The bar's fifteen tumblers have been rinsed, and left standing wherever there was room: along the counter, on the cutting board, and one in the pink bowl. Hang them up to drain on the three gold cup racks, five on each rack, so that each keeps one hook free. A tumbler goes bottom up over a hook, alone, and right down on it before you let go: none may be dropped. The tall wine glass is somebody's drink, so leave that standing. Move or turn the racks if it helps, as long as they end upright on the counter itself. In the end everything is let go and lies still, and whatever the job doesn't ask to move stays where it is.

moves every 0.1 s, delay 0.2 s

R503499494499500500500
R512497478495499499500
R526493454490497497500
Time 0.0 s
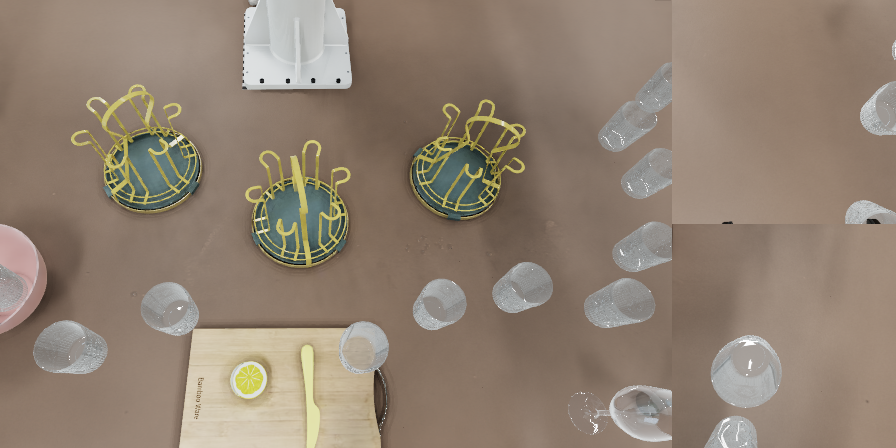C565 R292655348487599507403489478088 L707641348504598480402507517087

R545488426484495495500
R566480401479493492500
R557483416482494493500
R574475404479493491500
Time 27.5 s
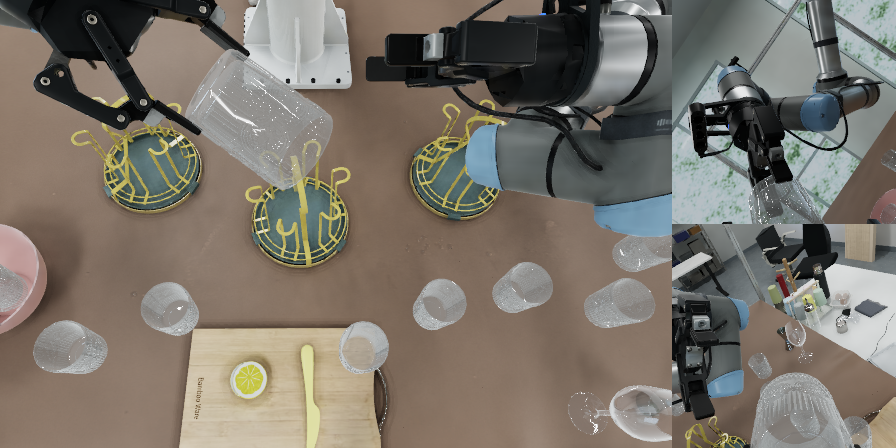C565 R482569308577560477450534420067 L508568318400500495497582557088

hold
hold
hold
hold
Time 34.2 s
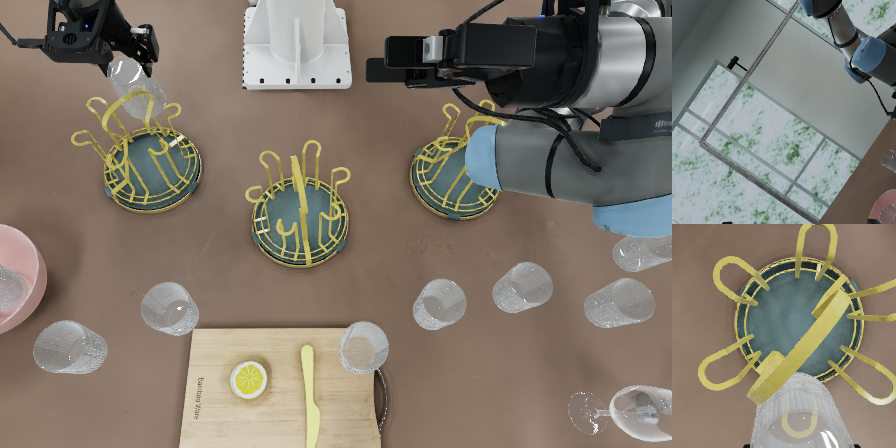C565 R418656389500600509400500497067 L508568318400500495497582557088

R500526500
R500520499
R499517499
R499515499
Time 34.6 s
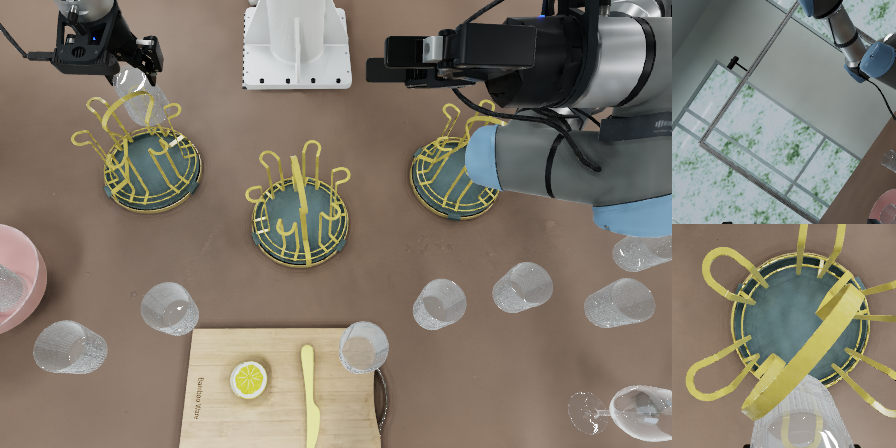C565 R418661389500600509400500497067 L508568318400500495497582557088

R499513499
R499511499
R500509499
R500507500
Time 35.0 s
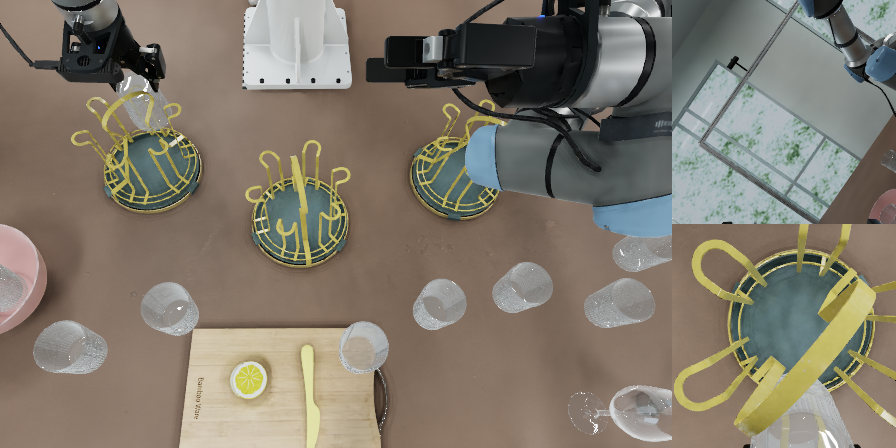C565 R418665389500600509400500497067 L508568318400500495497582557088

R500506500500500500514
R500505500500500500512
R499503499500500500512
R499501499500500500512
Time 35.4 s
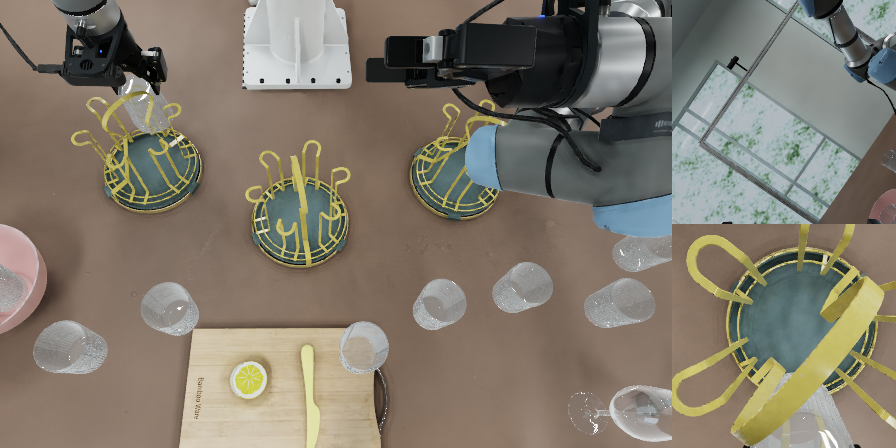C565 R418666389500600509400500497067 L508568318400500495497582557088

R499494499500500500512
R499488499
R499482499
R500478499
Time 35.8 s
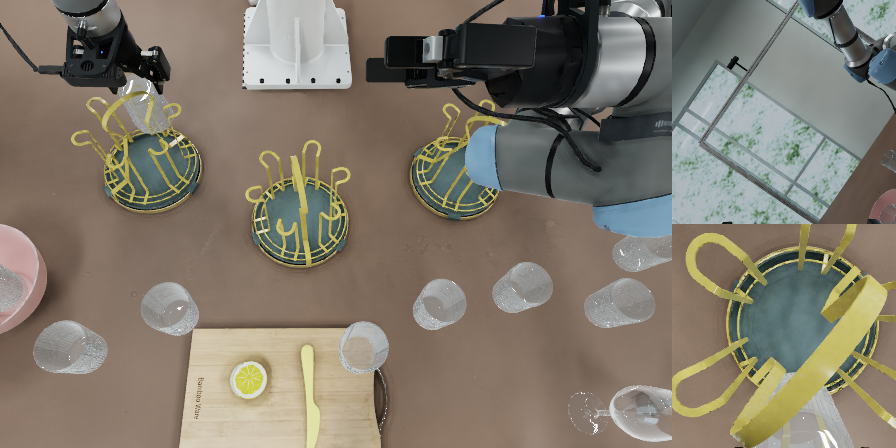C565 R418666389500600509400500497079 L508568318400500495497582557088

R500476499
R500475499
R500475499
R500475498
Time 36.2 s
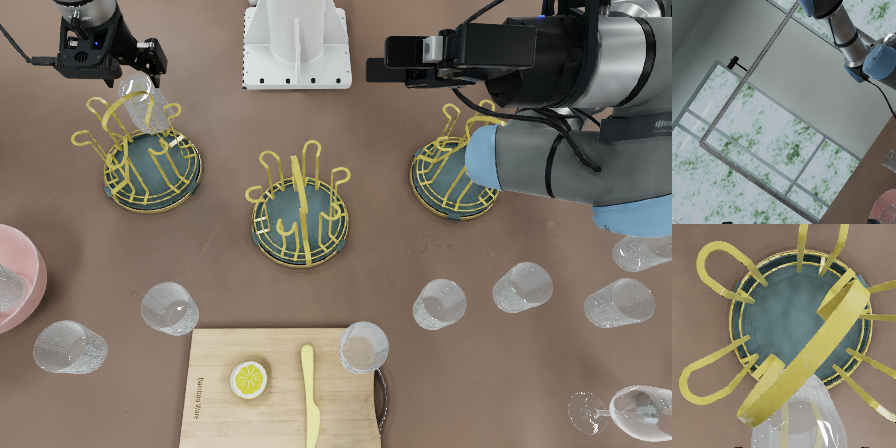C565 R418660389500600509400500497079 L508568318400500495497582557088

R500475498
R500475498
R500475499
R500475499
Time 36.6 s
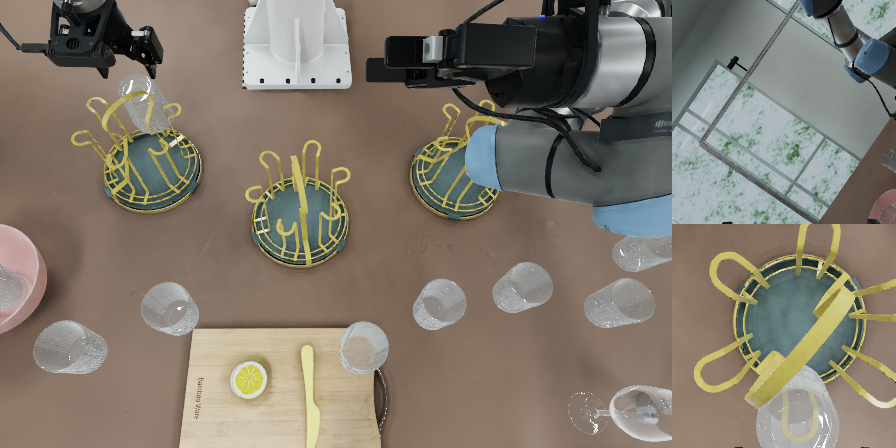C565 R418655389500600509400500497079 L508568318400500495497582557088

R500481499
R500486499
R500492499
R500496499
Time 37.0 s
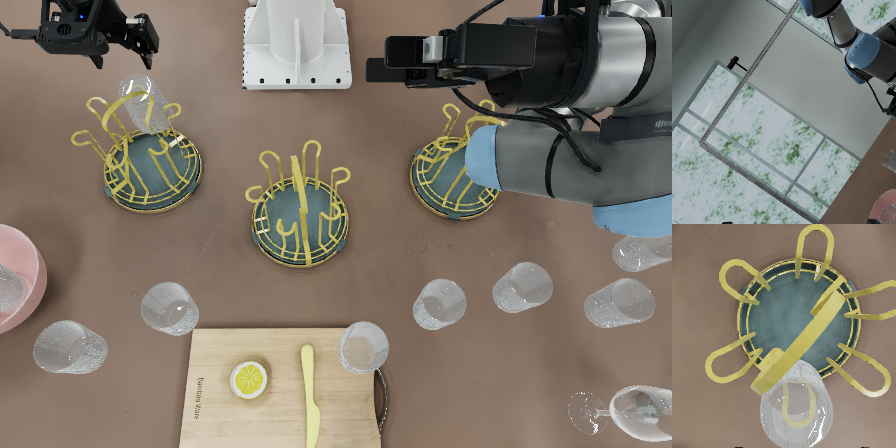C565 R418650389500600509400500497079 L508568318400500495497582557088

R500498499
R500499499
hold
hold
